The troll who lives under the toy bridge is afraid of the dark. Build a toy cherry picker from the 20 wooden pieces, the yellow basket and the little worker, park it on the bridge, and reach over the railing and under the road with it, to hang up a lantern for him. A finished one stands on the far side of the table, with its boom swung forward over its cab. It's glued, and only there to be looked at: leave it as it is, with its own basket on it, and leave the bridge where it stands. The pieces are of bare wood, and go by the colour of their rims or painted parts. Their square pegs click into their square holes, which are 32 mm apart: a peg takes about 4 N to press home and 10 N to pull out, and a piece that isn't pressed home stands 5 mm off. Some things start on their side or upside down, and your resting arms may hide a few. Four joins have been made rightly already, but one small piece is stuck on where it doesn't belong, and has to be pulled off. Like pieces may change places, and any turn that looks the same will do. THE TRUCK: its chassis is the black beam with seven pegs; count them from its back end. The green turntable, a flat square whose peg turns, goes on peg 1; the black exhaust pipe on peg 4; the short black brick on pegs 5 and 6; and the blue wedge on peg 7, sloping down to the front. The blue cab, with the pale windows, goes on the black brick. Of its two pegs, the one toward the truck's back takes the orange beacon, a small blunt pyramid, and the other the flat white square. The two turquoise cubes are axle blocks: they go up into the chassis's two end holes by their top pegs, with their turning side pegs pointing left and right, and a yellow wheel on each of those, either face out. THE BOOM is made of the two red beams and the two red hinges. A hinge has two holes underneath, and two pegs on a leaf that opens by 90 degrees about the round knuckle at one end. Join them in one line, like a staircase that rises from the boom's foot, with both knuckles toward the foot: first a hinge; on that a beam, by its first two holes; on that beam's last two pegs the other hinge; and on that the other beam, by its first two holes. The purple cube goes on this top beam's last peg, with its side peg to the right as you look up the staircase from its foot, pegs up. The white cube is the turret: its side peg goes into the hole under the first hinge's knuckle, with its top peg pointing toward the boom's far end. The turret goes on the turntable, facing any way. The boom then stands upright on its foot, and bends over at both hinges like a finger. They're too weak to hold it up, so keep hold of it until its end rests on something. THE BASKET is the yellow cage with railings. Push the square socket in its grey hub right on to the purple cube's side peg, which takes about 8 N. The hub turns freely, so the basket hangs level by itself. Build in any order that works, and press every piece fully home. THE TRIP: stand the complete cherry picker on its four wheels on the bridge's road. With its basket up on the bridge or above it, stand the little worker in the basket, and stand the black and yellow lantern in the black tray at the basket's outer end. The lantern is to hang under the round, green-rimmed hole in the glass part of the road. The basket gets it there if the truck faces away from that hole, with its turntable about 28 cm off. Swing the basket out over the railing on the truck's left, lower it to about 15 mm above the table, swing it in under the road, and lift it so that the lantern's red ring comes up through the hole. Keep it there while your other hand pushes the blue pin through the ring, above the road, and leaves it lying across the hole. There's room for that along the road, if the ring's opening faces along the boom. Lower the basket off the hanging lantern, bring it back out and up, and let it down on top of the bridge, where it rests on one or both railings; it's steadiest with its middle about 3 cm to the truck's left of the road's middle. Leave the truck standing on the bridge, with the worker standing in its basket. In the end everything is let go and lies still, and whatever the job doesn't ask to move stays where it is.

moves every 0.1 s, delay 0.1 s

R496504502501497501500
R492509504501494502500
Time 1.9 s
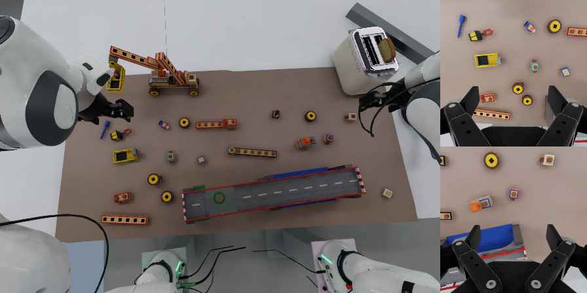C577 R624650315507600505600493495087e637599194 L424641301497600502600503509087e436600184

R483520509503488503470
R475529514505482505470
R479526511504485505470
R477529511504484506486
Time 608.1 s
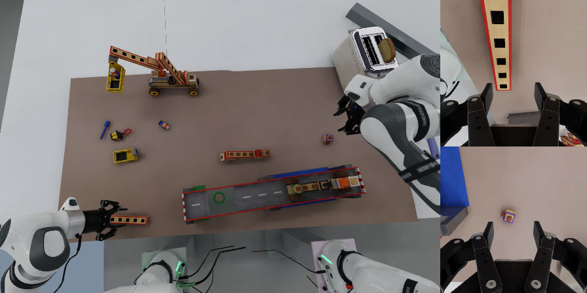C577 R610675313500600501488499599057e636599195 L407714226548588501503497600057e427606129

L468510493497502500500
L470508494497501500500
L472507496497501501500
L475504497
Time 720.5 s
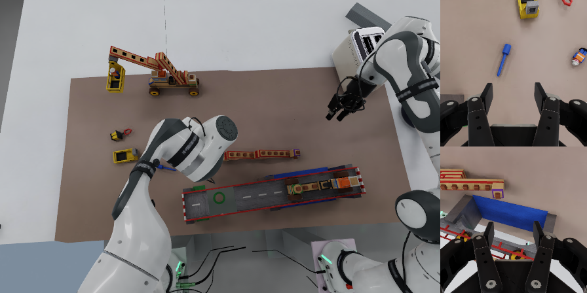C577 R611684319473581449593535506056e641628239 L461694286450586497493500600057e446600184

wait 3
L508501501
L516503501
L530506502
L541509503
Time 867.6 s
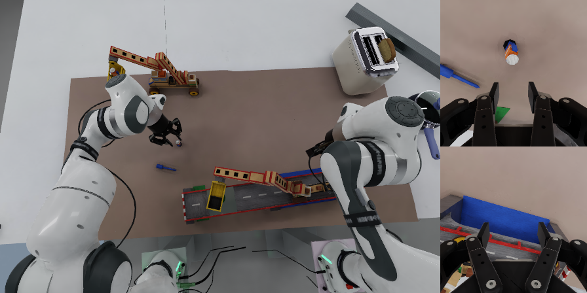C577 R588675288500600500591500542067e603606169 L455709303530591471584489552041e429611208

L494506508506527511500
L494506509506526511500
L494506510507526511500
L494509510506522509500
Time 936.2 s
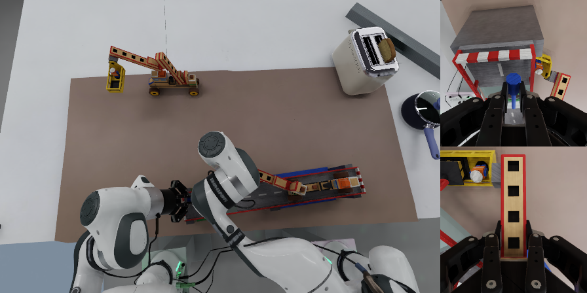C577 R516699272523597494534498594032e577628185 L477686244550587502495500600017e443609124

R510501488499496499490
R511501490499497499490
R511501491
R511501492
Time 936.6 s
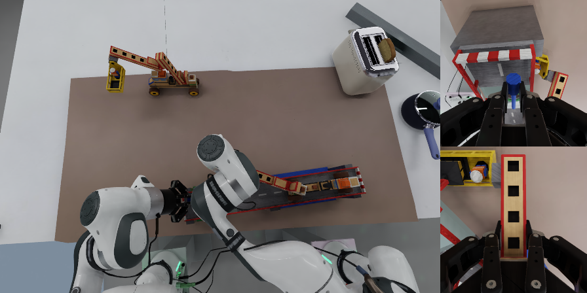C577 R516699271523597494531498595032e577627184 L477686244550587502495500600017e443609124

R511500493
R511500493
R510500492
R507501493
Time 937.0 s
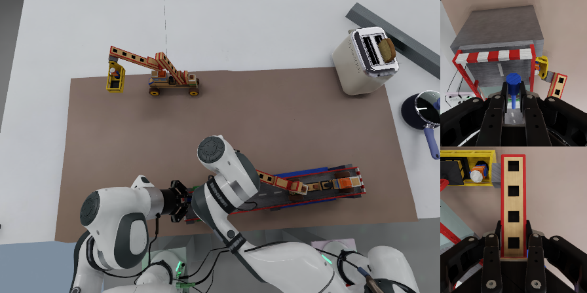C577 R517699271524597495530497595032e578626183 L477686244550587502495500600017e443609124

R505501494
R502501496
R500502498
R499502499
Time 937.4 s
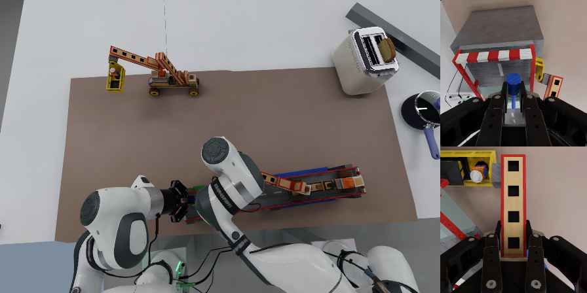C577 R519699269524597494529499596032e580624183 L477686244550587502495500600017e443609124

R498501500
R498501500
R498501501
R498501501
R498501501
R498501501
R498501501
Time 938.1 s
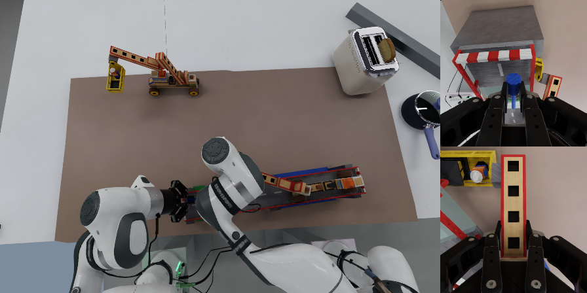C577 R519699269524597493529499596032e580623183 L477686244550587502495500600017e443609124

R499500502
R499500502
R499500502
R499500502
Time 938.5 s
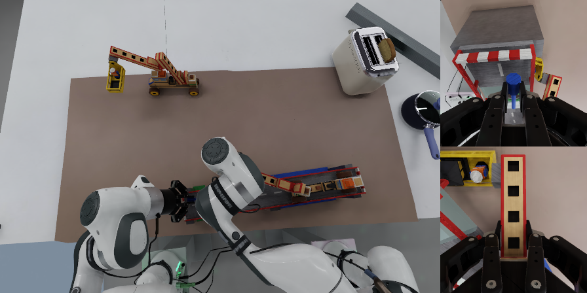C577 R519699269524597493530499595032e580623182 L477686244550587502495500600017e443609124

R499500502
R499500502
R499500502
R499499501 L500501499
L500502499
R500497500500499499490 L501504500
R500496499 L501506500
R501494497499498498490 L501507500
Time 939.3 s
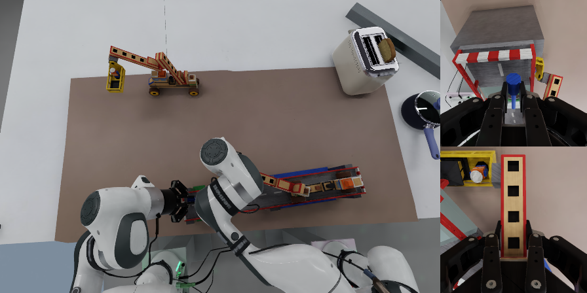C577 R518699269524597494530498595032e580624182 L477686244550587502495500600017e443609124

R501492496499497498490 L502509500
R502490496499497498490 L502510501
R503488497499497498490 L502511502
R504487497499497498490 L503511502
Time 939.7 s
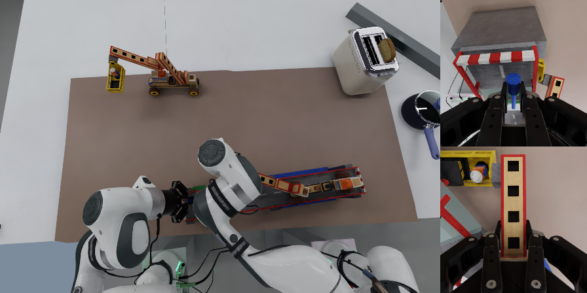C577 R517698268524597494529498596032e580624182 L477687243549587502495501600017e443609124

R506486498499497498490 L504511503
R506488499499498498490 L504509503
R507488500 L505508503
R507487500 L506508503
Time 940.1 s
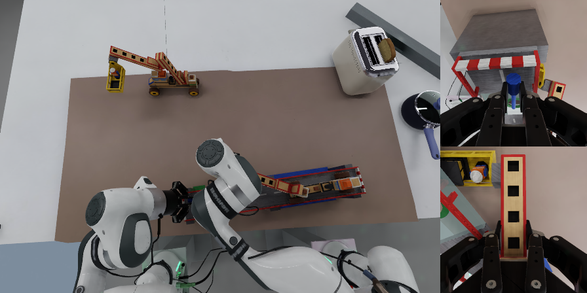C577 R517696267525597494529499596032e580624182 L477690243548588502496500600017e443609124

R507488500 L506508504
R507487500 L506507504
R507486500500498500490 L507506504500499497490
R507487500 L507505504500499497490
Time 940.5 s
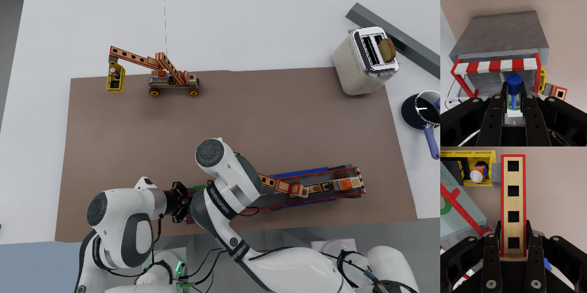C577 R517694267525597494529499596032e580624183 L477691243548588502496500600017e443609124

R507486500 L507505504500499497490
R507485498 L507505504500499497490
R508485497 L507505504500499497490
R508484497499497501490 L508504504500499497490
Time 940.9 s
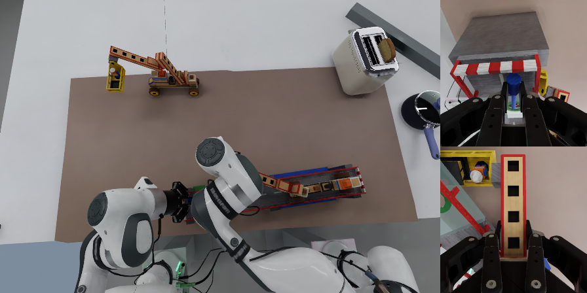C577 R517692268524597495529498596032e580624183 L477691243547588502495500600017e443609124

R508483497499497501490 L507502503e503498503
R508483496499497501490 L505500501e504499502
R509483495499497501490 L502499501
R509482494498497501490
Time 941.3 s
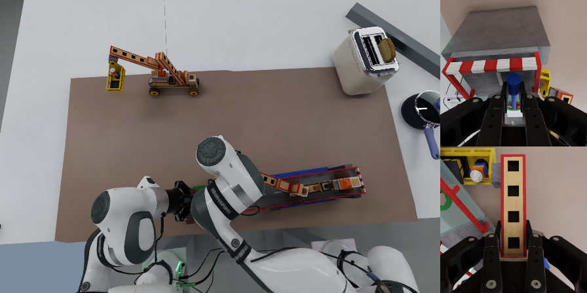C577 R517690268524597496529497596032e580623183 L479692244550587502495501600017e443608125

R510483494498497501490 L498498501
R510485494498497501490 L498498501
R510487494498497501490 L498498501
R510489494498497500490 L498498500
